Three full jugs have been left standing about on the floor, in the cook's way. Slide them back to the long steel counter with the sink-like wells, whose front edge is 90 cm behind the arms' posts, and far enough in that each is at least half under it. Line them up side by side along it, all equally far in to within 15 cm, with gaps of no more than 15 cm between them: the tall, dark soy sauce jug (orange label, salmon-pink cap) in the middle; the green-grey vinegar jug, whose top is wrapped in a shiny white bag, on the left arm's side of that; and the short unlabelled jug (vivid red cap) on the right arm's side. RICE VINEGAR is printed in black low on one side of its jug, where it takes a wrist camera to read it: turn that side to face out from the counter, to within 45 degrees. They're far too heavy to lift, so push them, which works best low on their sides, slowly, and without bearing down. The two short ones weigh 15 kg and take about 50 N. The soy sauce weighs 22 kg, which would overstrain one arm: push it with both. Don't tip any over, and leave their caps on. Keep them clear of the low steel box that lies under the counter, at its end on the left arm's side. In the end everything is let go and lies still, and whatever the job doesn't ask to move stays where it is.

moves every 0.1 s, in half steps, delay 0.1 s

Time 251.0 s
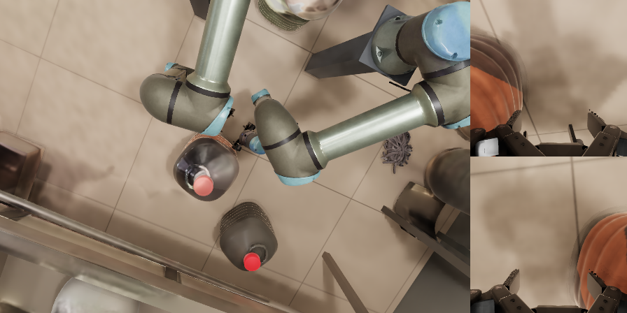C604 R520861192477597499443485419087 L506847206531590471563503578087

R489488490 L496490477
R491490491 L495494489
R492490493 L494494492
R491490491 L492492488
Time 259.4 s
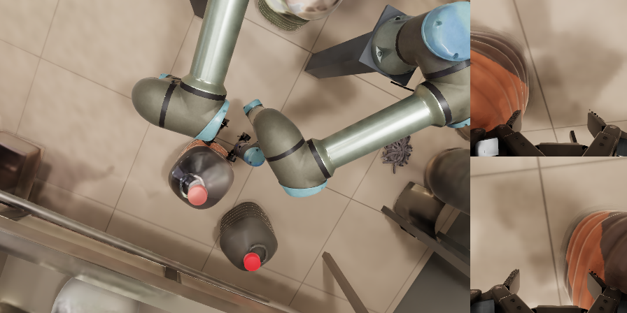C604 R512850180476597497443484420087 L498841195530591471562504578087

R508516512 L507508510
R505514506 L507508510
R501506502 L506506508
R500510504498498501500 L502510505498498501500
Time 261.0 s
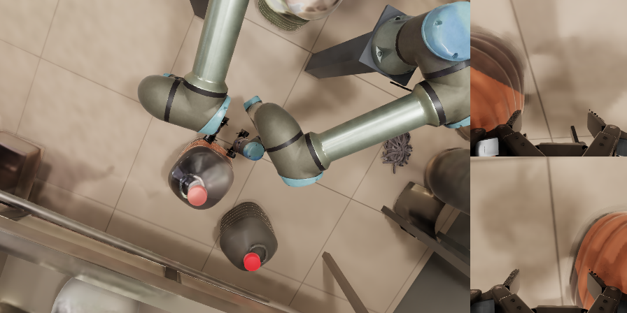C604 R512861182475597495446482418087 L499851195530590470560507580087

R489486490 L492488486
R490488493 L492492488
R492490493 L492490486
R491488489 L491488484
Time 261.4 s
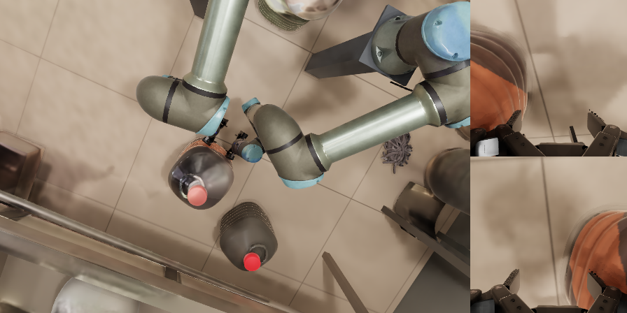C604 R511860181476597495446483418087 L498850194531590470560506580087

R488486488 L487486482
R486482484 L486484480
R484480483 L485482476
R483480481 L484482474
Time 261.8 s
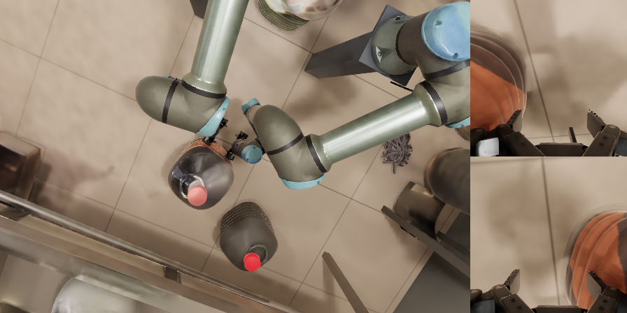C604 R511859180476597496446484418087 L498849194531591471560505580086

R480480480 L483482472
R477476478 L482480471
R475476478 L482480471
R474472472 L482478469495502502500
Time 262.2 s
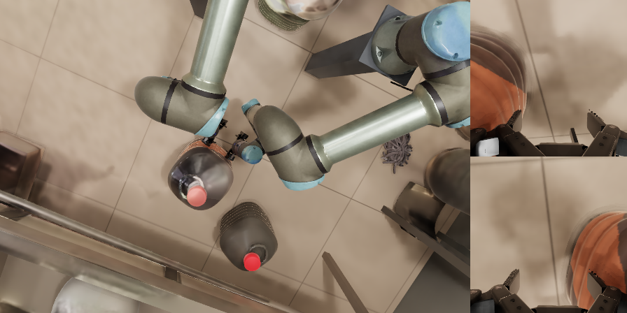C604 R511858180477597496446484418087 L497849193531591472560504580086

R500500500500500500500 L500500500500500500500
R500500500 L500500500
R507514515 L505508502
R500506504 L504506498
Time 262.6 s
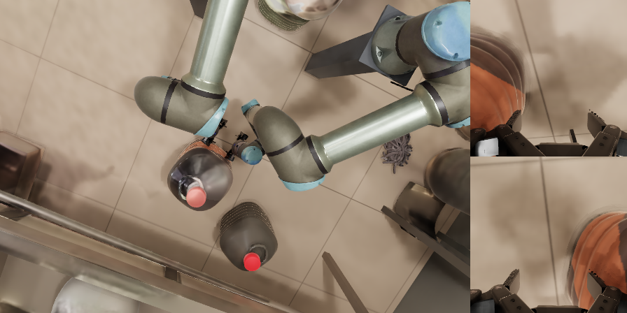C604 R511858180477597496446484417087 L497849193531591471560505580087

R501506502 L503506503
hold
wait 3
R492490497499498503500 L492492493496498502500
R486482493497498503500 L485486482492498501500
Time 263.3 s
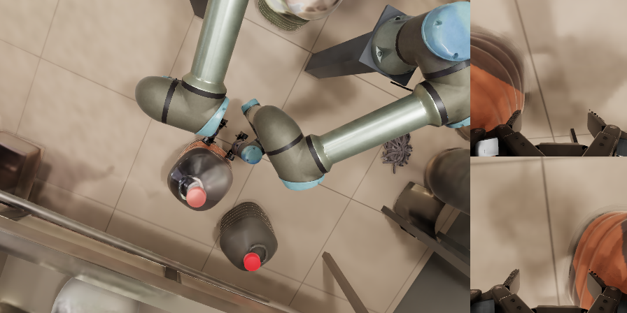C604 R511859180477597496446484417087 L498849194531591471560505580087

R483480492 L485486482494498501500
R485484491 L490488483
R490488493 L492488488
R492488493 L491486484
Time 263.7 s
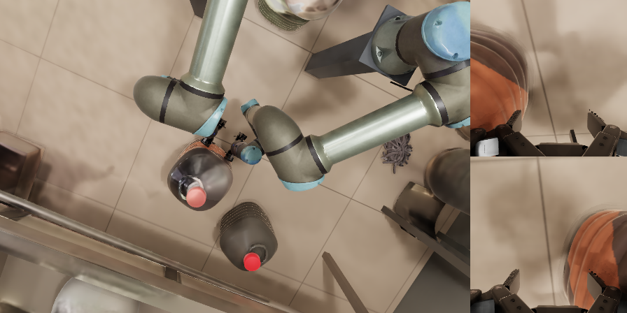C604 R509857179475597495447482417087 L496849193531590470559506580087

R491488491 L486482478
R489486490 L486480473
R500500500 L500500500500500500500
R500500500500500500500 L500500500
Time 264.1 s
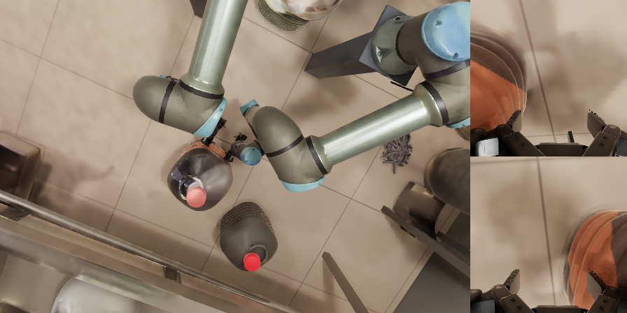C604 R509856179476597496447483417087 L496848193532590471559506581087

R501502502 L502500510
hold
R496496500 L502500505
R496496500
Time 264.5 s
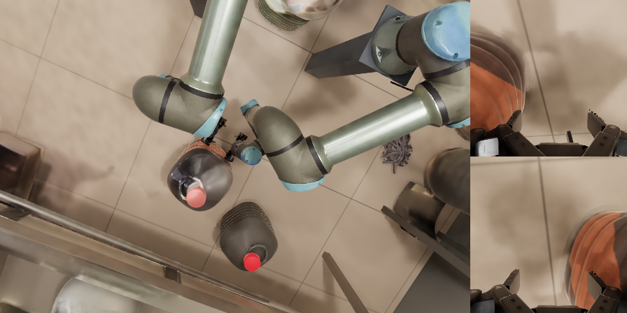C604 R510857179476597496446483417087 L497848194532590470559506581087

R491486495498502501500 L496490486498504501500
R488478492498506501500 L494484476499506503500
R489478490 L491484475499506503500
R491484489 L492486482
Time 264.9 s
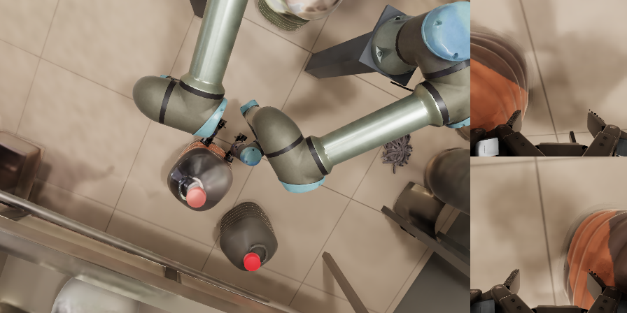C604 R510855179477597496444483419087 L496847192530590470561506579087

R487486486 L491488484
R484484485 L490486483
R484482483 L488486479
R480478480 L487484477
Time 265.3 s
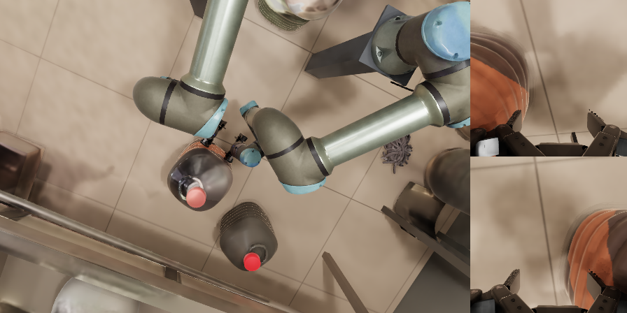C604 R510854179477597497444484419087 L496847192530591470561505579087

R480478480 L485482476
R480478480 L485482476
R478478481 L485482476
R473472475 L486480473
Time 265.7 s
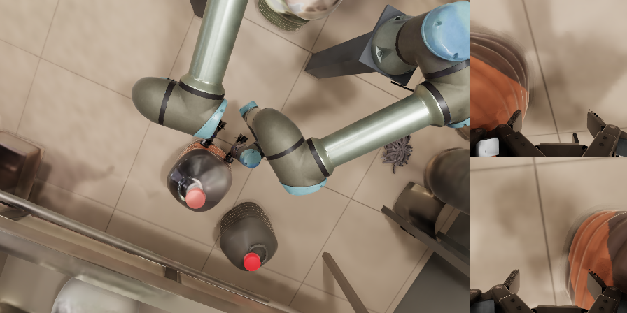C604 R510853178477597497444484419087 L496846192530591471561505579086

R476474476 L482478471
R473470475 L485480472495500502500
R476472471 L482478471495500502500
R477472478 L485480472
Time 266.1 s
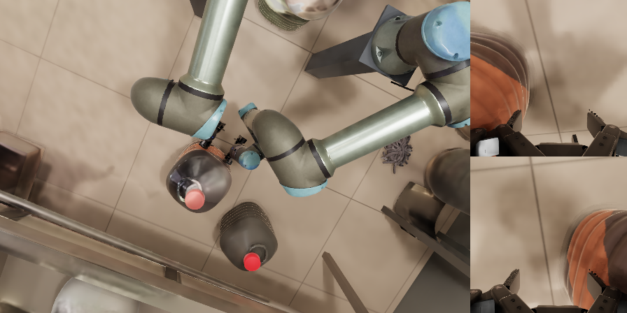C604 R509852177477597497444484419087 L495845191530591471561505579086

R477472473 L482478471
R478474479 L485480472
R480472474 L483476466
R500500500500500500500 L500500500500500500500
